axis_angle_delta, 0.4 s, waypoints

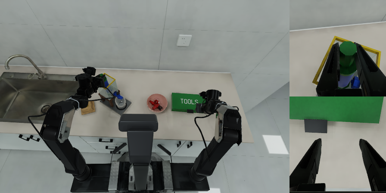R 342 -387 111, 39 -2 -92, -3 -100 1, 50. L 481 240 279, 91 -26 -33, -24 -97 10, 20. Camera -95 -14 981, 52 -1 -85, 0 -100 1

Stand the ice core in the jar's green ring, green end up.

right position: 0.0 0.0 0.0; gripper: 5.0
left position: 0.1 0.0 -0.6; rotation: -0.63 0.78 0.02 0.7; gripper: 0.0
